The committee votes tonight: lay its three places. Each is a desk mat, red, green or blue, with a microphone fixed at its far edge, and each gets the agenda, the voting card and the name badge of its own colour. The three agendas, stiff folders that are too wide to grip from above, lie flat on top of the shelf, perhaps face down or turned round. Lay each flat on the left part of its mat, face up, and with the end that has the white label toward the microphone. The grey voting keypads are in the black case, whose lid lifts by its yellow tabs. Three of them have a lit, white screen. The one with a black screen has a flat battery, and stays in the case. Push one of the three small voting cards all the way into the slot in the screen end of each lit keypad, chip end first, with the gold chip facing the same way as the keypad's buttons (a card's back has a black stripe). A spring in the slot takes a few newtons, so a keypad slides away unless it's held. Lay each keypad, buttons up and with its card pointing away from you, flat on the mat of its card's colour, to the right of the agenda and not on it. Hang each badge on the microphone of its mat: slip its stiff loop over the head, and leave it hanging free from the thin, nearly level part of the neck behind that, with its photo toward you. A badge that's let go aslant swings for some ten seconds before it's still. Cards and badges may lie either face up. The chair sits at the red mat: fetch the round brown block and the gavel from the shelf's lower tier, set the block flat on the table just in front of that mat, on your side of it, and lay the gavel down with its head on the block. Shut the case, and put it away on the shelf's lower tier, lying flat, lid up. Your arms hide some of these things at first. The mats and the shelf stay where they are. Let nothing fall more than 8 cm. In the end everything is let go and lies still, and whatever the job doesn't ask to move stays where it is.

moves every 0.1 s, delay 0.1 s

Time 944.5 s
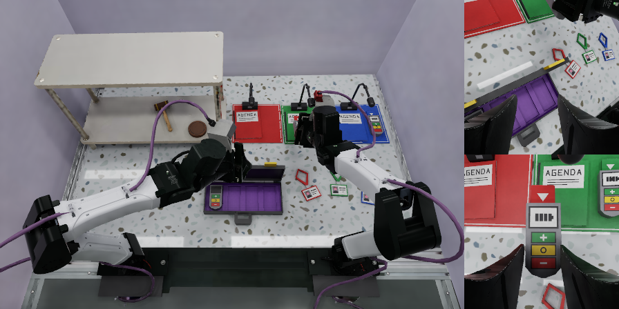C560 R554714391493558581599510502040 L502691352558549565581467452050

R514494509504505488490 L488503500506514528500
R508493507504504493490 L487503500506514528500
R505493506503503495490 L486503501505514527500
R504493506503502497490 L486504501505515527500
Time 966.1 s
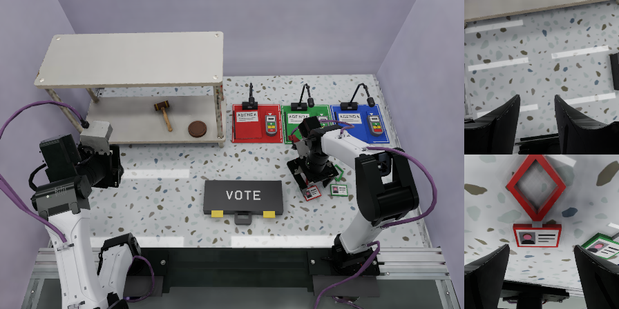C560 R560739351500600499593501536074 L417684345511567574599499486043

R497514496
R497512496
R498510496
R498508495
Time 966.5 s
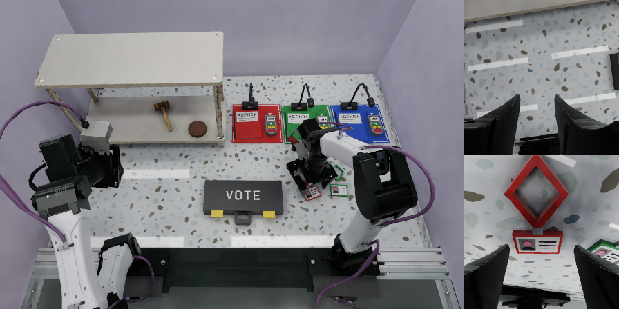C560 R560740351500600499593500536074 L417684345511567574599499486043

R498507495
R498507495
R498507494
R498505495
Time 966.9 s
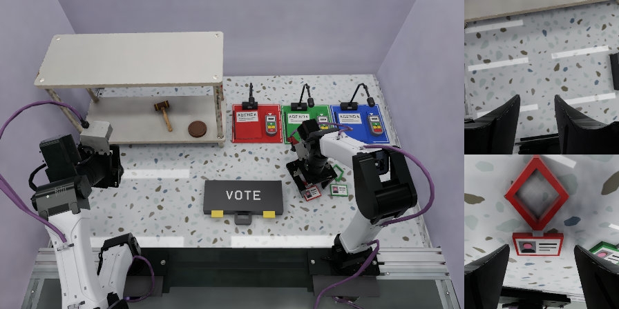C560 R560741350500600499593500536074 L417684345511567574599499486043

R499503498
hold
hold
hold
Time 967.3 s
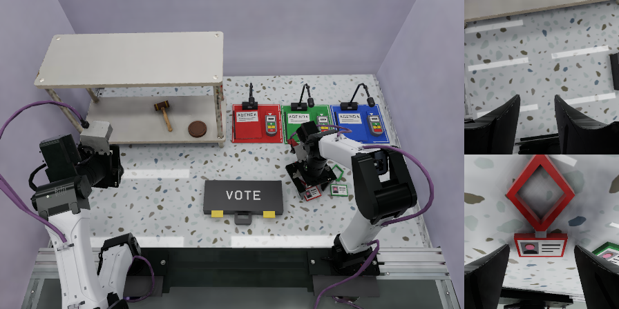C560 R560742350500600499594500535074 L417684345511567574599499486043

R500501500500500500460
R500501500500500500460
R499501499500500501460
R500501500500500500460
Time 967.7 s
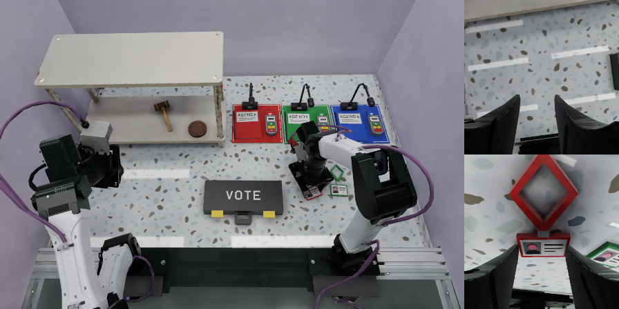C560 R560742350501600499594500535053 L417684345511567574599499486043

R500501500500500500460
R500501500500500500460
R500494500
R500488500
R499476501
R499464502501500501490
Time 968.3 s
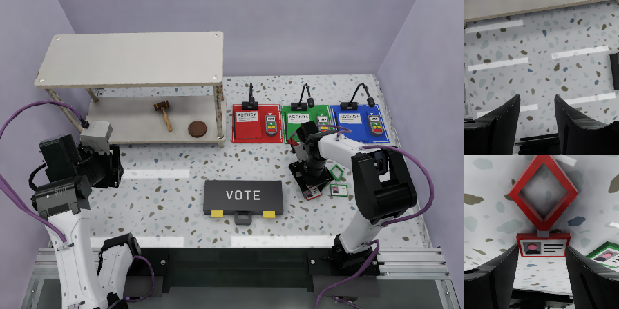C560 R560742349501600498594500535053 L417684345511567574599499486043

R495457512508501502490
R493455520514502503490
R489461527520503503490
R487466531523503503490
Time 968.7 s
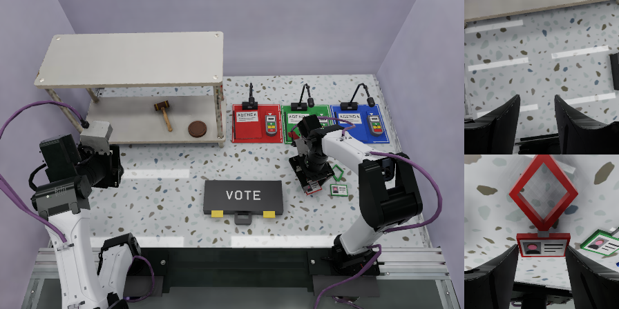C560 R558733353498600507594499534053 L417684345511567574599499486043

R485469536526504504490
R483469542529505505490
R482470544531505505490
R480472542531505505490
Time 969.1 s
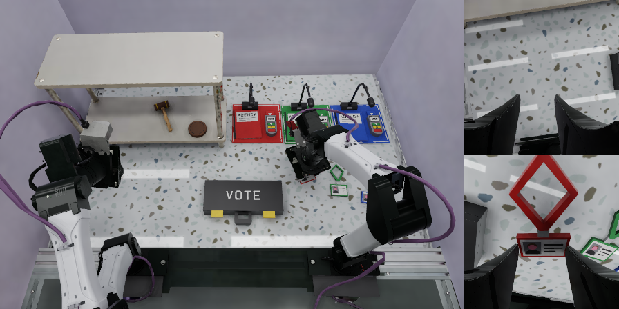C560 R552726361493595529595497532053 L417684345511567574599499486043

R477474541531505504490
R474473543532506505490
R470473545533506505490
R467473546535507506490
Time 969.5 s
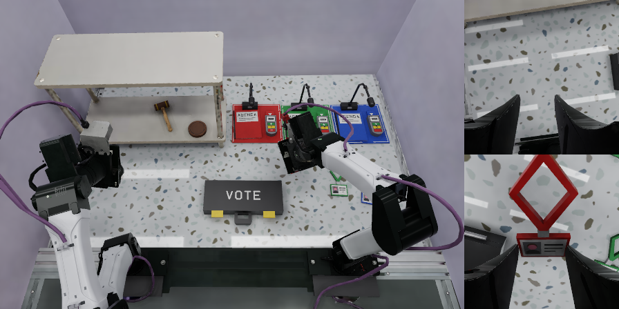C560 R544724369490586550595494530053 L417684345511567574599499486043

R464473546536507506490
R461473546536508506490
R473474539529508506490
R473475538529509506490
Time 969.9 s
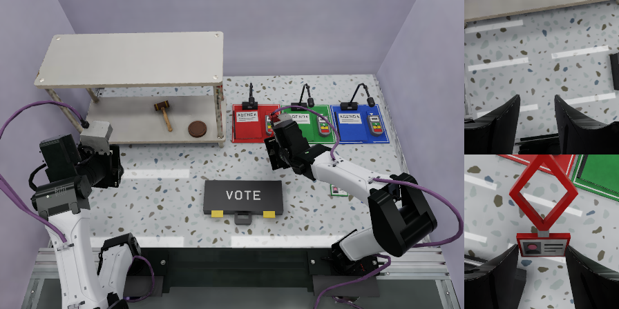C560 R531722376487570570596490528053 L417684345511567574599499486043

R473476537529511506490
R466474536532512507490
R463473534533513508490
R468468531534515511490
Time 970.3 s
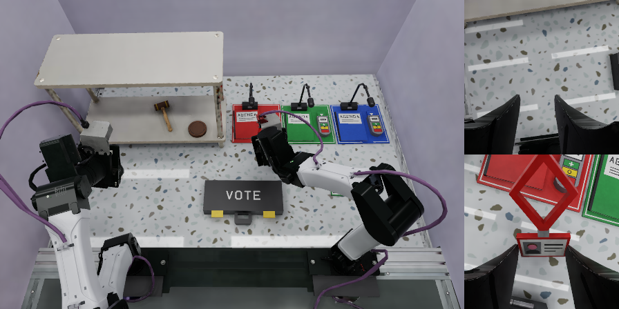C560 R521722382488555583597487522053 L417684345511567574599499486043

R472462530535517513490
R478461529533518514490
R482461527530518515490
R492465529524515513490
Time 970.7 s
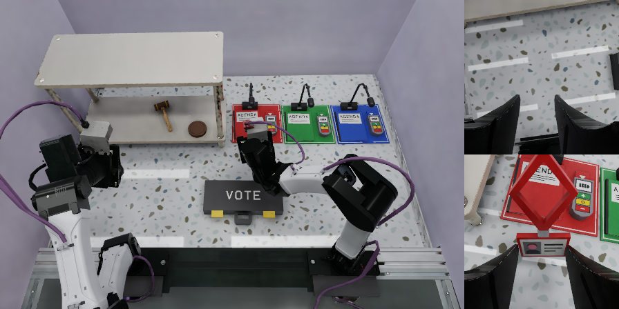C560 R512721387493532594599490511053 L417684345511567574599499486043

R498466531520512511490
R500467531516509508490
R500467530514508507490
R501470528512507506490
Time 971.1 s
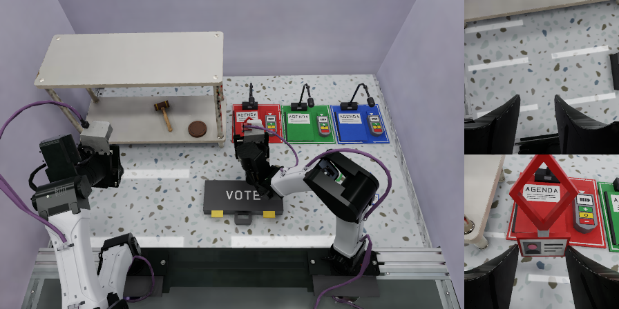C560 R510720391496522597600495505053 L417684345511567574599499486043

R503473525510506505490
R504476523509505504490
R503477522508505503490
R502477522508504503490
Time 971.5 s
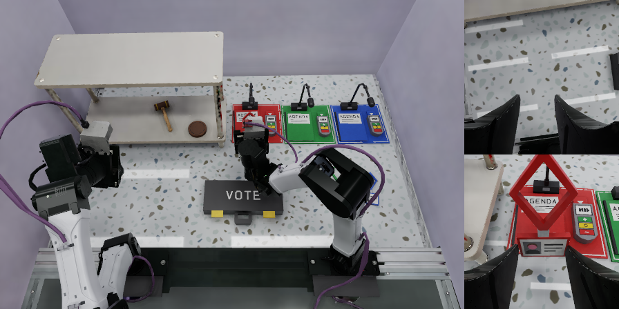C560 R510719395498518598600496503053 L417684345511567574599499486043

R501477519507503503490
R501477516507503503490
R500477514506503503490
R499478513506503503490
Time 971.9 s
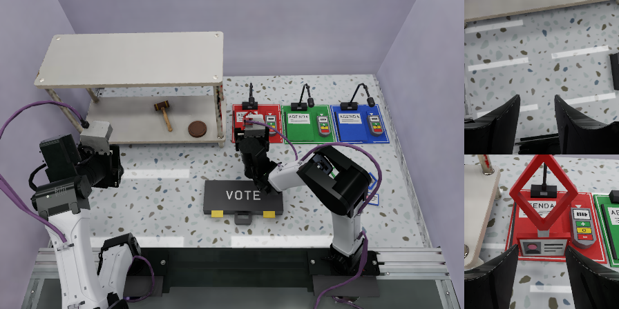C560 R511718397499517599600496502053 L417684345511567574599499486043

R499479513506502503490
R500480513506503502490
R501482511505502502490
R502487507503502502490
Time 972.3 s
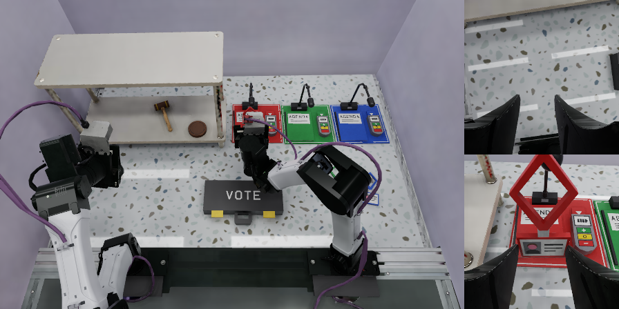C560 R510714399499513599600498501053 L417684345511567574599499486043

R502494503
R502498500
hold
hold
hold
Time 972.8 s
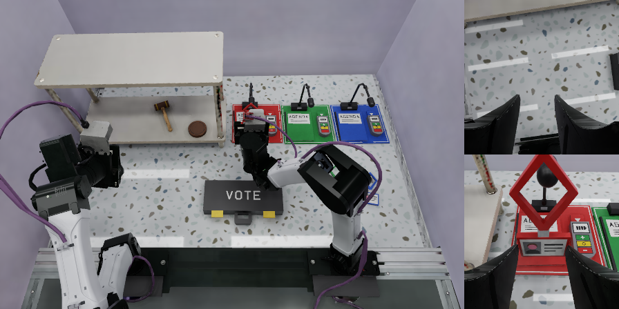C560 R510713400500512599600499500053 L417684345511567574599499486043

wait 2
R501500501
R501500503
R501501505
R502502508
R501504510
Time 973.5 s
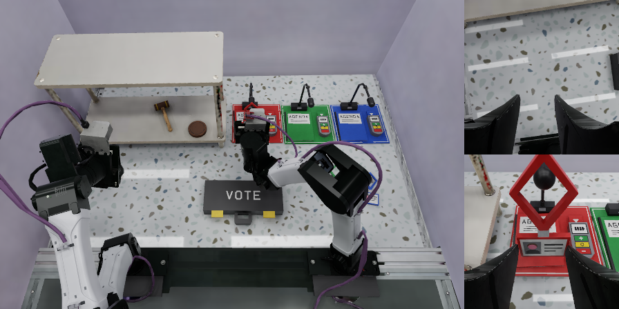C560 R511713401502512599600499498053 L417684345511567574599499486043

R499506511500499500490
R497508511
R495510511
R495509512499497499490
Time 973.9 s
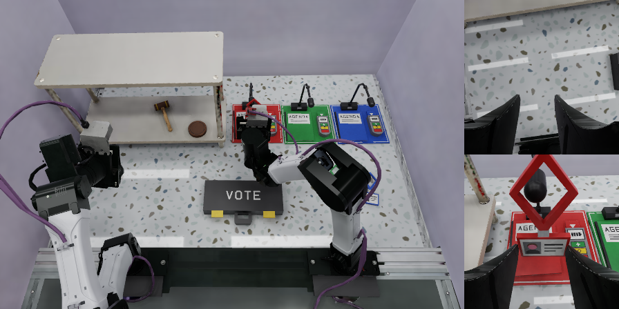C560 R513713404504511599600500496053 L417684345511567574599499486043

R495507513500497499490
R495507513499497499490
R497507514
R498507515
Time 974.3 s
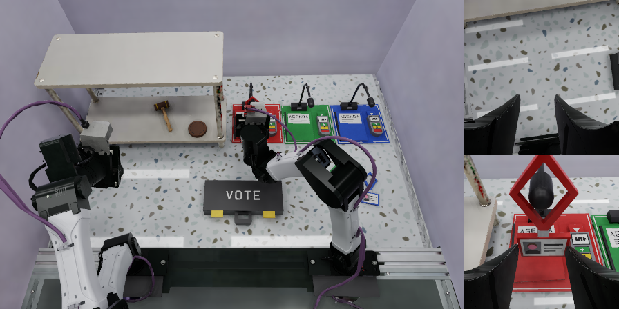C560 R511713408502511599600500498053 L417684345511567574599499486043

R499508516
R500510518
R500510520
R500511521500499498490
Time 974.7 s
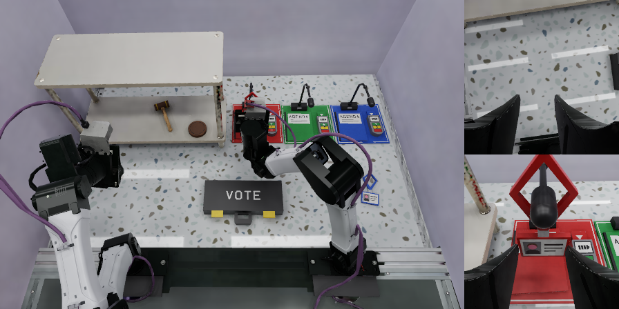C560 R511713413502510599600501498053 L417684345511567574599499486043

R500512520502499498490
R500512514
R498511512503497499490
R495508510505497499490
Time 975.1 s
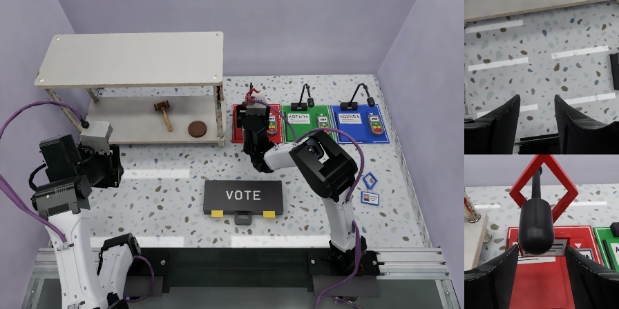C560 R513716418505510599600499495053 L417684345511567574599499486043

R494505511506497500490
R494507509506497500490
R495508508505497500490
R496506507505497500490
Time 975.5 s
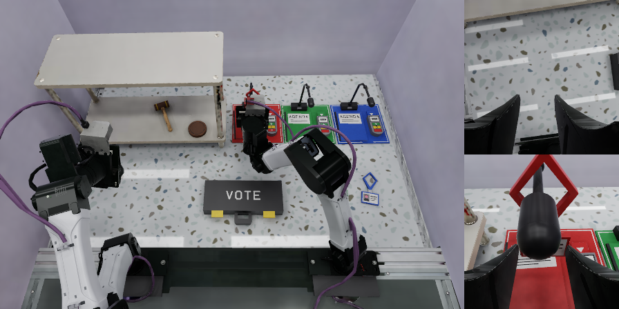C560 R513718420504506600600499496053 L417684345511567574599499486043

R495506505504497500490
R495507503504496500490
R495506502503496500490
R495505502502497500490
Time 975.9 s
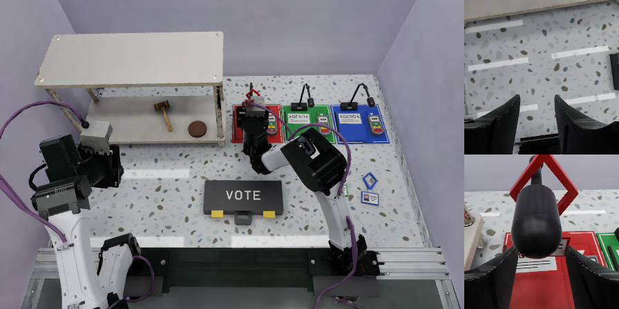C560 R513719421504502600600499496053 L417684345511567574599499486043

R496505501501497500490
R496505501501497500490
R496505501501497500490
R496506501500497500490
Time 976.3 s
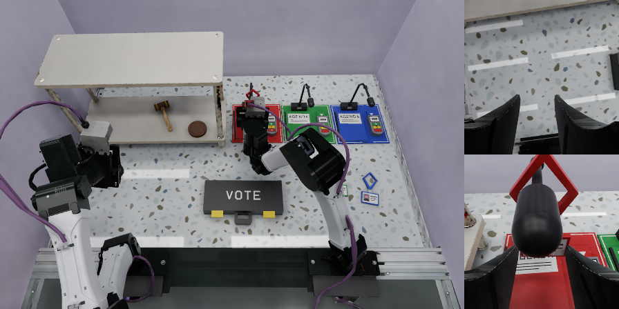C560 R513718421504501600600500496053 L417684345511567574599499486043

R496506500
R497504500
R498501500
hold
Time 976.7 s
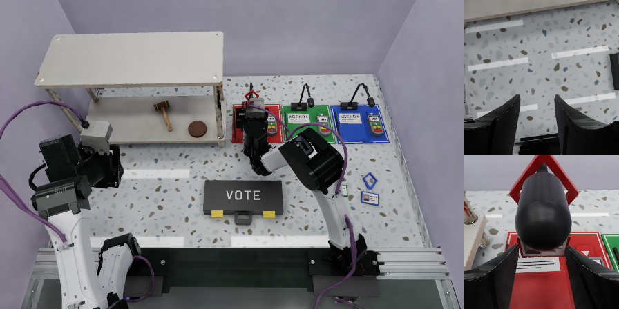C560 R512720421501501600600499499053 L417684345511567574599499486043

hold
hold
hold
R501501500500500500523
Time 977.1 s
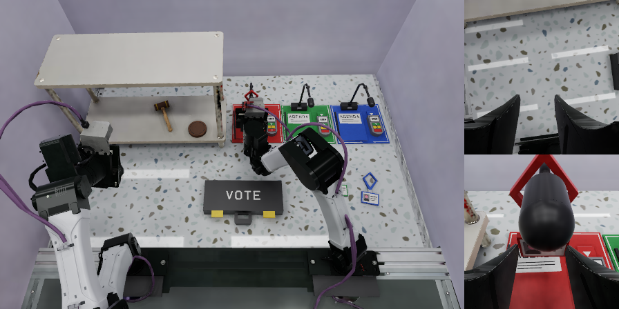C560 R511720421501501600600499499053 L417684345511567574599499486043

R501501500500500500523
R501500500500500500522
hold
hold
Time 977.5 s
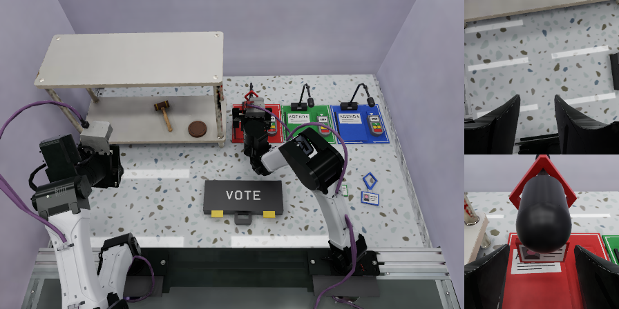C560 R512720421501501600600500499074 L417684345511567574599499486043

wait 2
R500501495
R500500490
R500497476495500499500
R501494464491501499500
R500486453487501500500
R498475449486501502500
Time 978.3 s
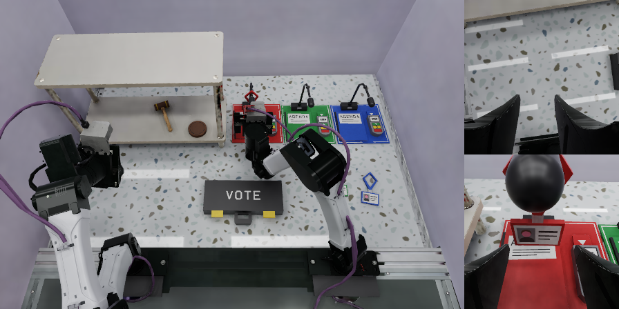C560 R512721415500508600600497500074 L417684345511567574599499486043

R502480458488502502500
R517496466483503501500
R530514471477503499500
R543525473472503497500
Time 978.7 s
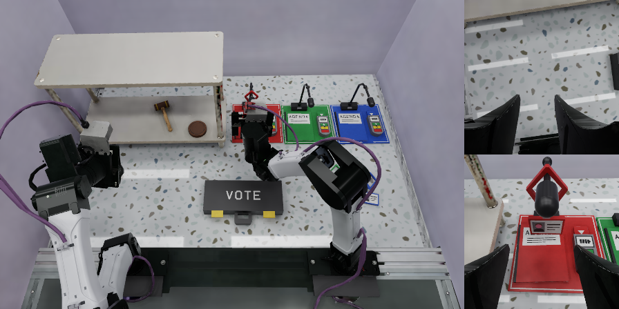C560 R512713405498518598600501501074 L417684345511567574599499486043

R550524475471502497500
R542520480477502498500
R540523476476501498500
R538526472474500497500
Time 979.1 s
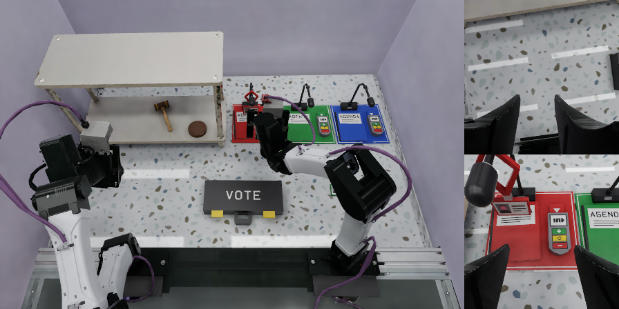C560 R525715403502536593600501497075 L417684345511567574599499486043

R533523472477499497500
R538518470477500498500
R539514468477500498500
R535513469479500498500
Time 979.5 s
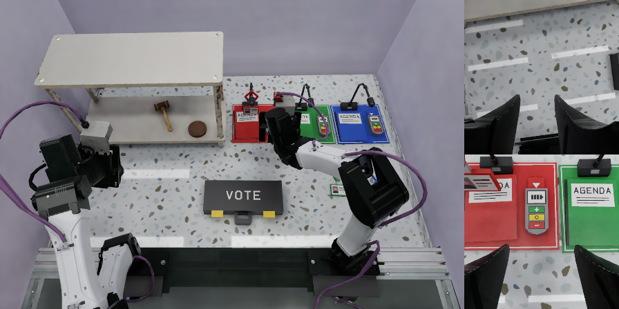C560 R535720398502554584600499498075 L417684345511567574599499486043

R536512467478500498500
R537511465477499497500
R533509467479499497500
R535505466479498497500
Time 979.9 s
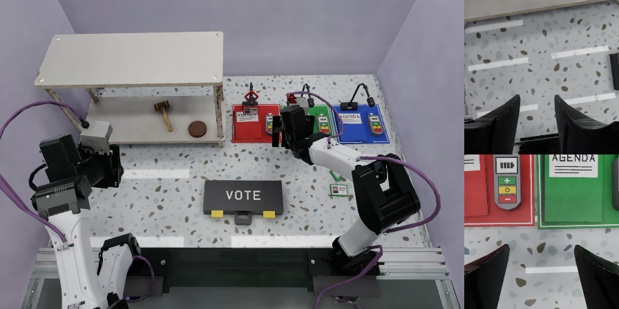C560 R546724391504570571600497497075 L417684345511567574599499486043

R534502466479497497500
R530499469482497498500
R532500466481497498500
R533501463479496498500
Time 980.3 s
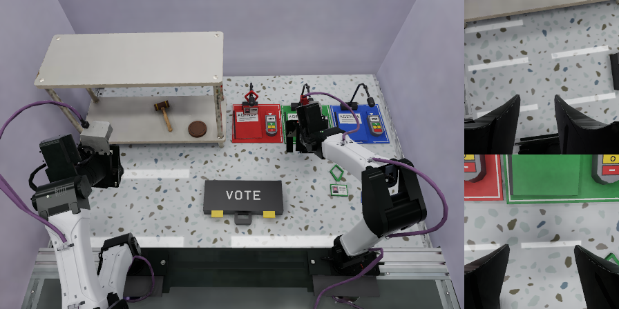C560 R557726384505581559600496497075 L417684345511567574599499486043

R529500465481496498500
R530500464480496498500
R530501461479496499500
R526500464481496499500
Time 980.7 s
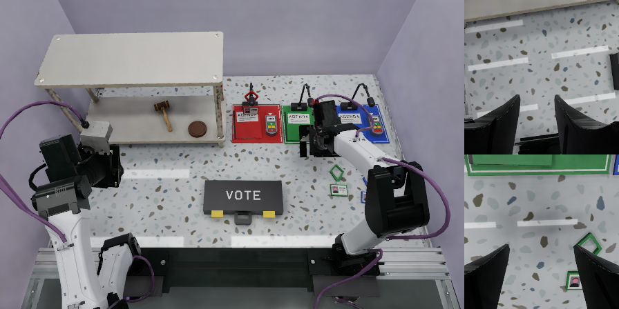C560 R566727376505590544600495499075 L417684345511567574599499486043

R528501461479497500500
R527504459477497501500
R523504462479497501500
R520506462479497502500
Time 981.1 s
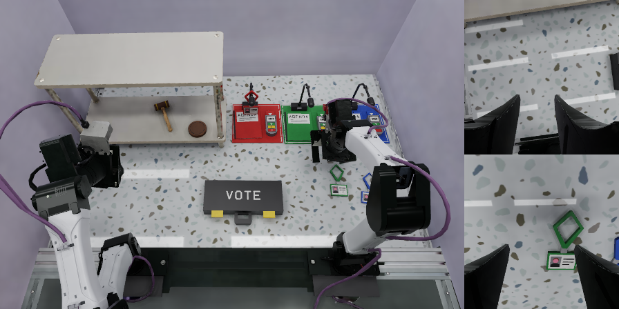C560 R576728369505595529600495499075 L417684345511567574599499486043

R516507462480497502500
R514505465481498502500
R511503469483498502500
R509501474486498501500
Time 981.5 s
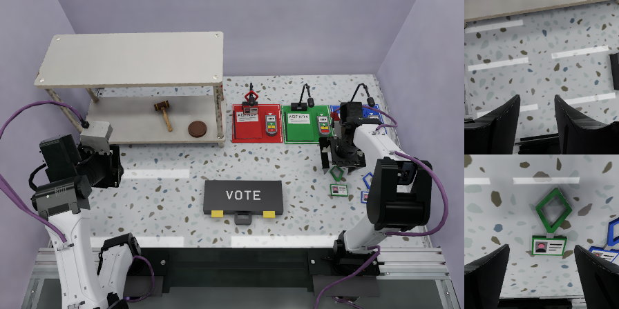C560 R581731362503599516600497500075 L417684345511567574599499486043

R506500476487498502500
R504500478489499502500
R504500479489499502500
R504500479489500502500
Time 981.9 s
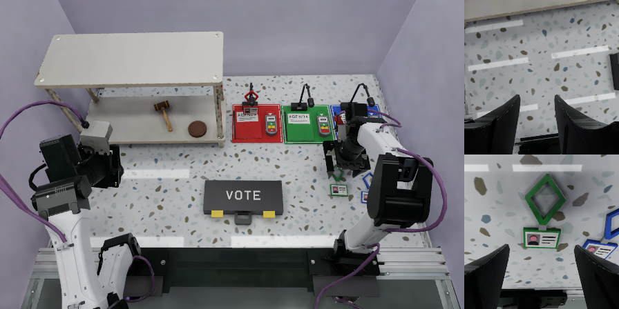C560 R583731359502600510600498500075 L417684345511567574599499486043

R504500479489500502500
R504499479489500502500
R502498481490499501500
R500497483492499501500
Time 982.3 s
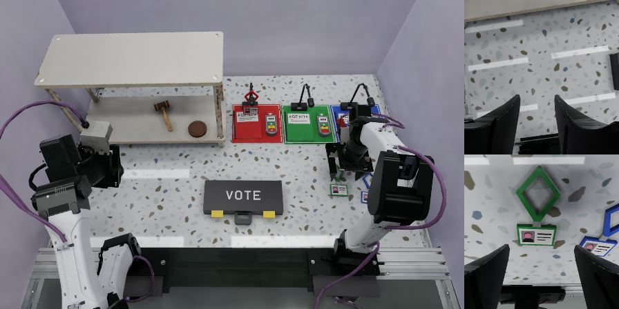C560 R585732357501600505600499500075 L417684345511567574599499486043

R498497485493499501500
R498497486493499501500
R498497486494499501500
R498497486494499501500
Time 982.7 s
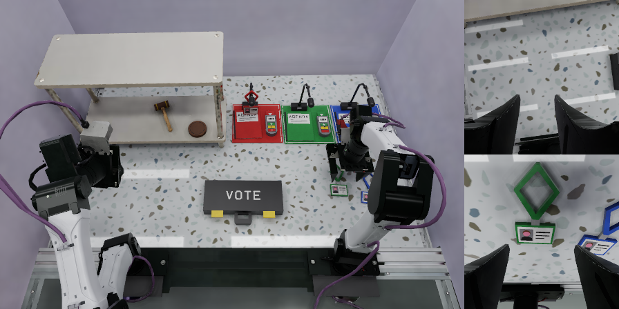C560 R585732357501600504600499500075 L417684345511567574599499486043

R498497488494499501500
R499497491496500501500
R499498494
R500499497
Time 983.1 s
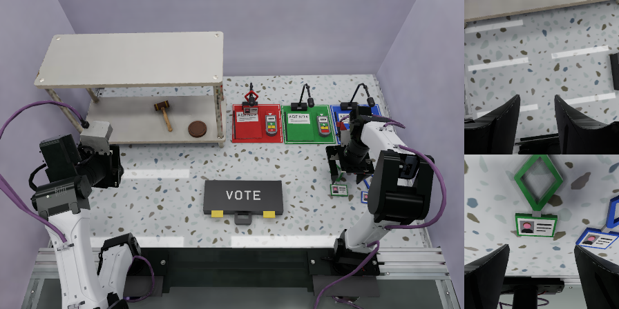C560 R585732354500600500600500501075 L417684345511567574599499486043

hold
hold
hold
hold
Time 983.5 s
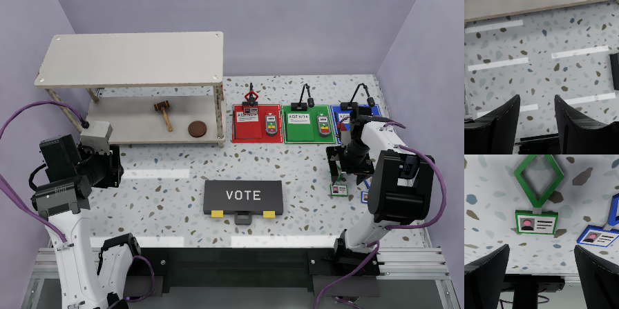C560 R585731353499600499600501501075 L417684345511567574599499486043

hold
R499506500500501500500
R497511499500502500500
R496517498500504500500
R495522496500505500500
R495524495499506500500
R496520497500505500500
R496517499500505500500
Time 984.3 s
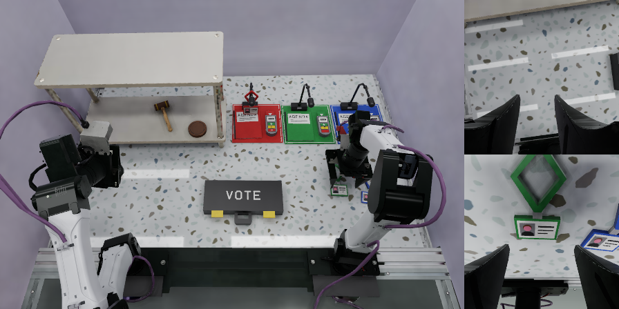C560 R584736352499600498600501497075 L417684345511567574599499486043

R496516499500504500500
R496517498500504500500
R496517496499503500500
R496516496
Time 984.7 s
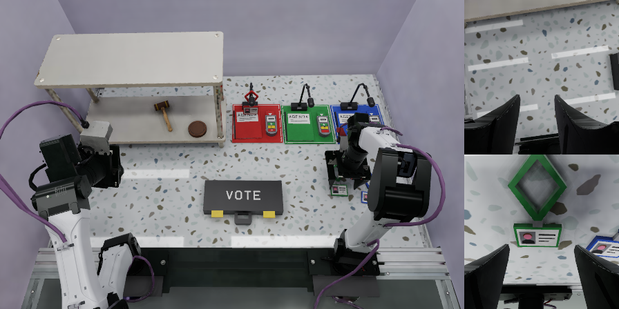C560 R584738352499600499600501495075 L417684345511567574599499486043

R496515498
R496513498
R496511497
R496509497
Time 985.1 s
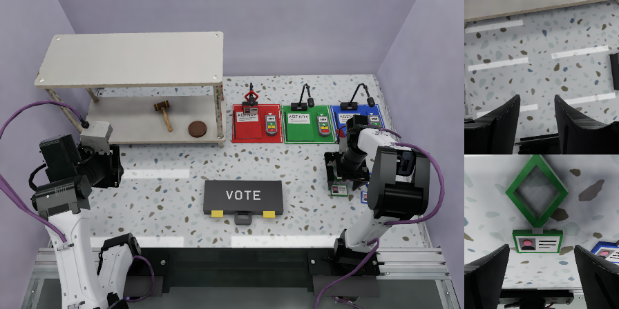C560 R584740352499600499600501494075 L417684345511567574599499486043

R496508496
R496508496
R496507496
R497504498
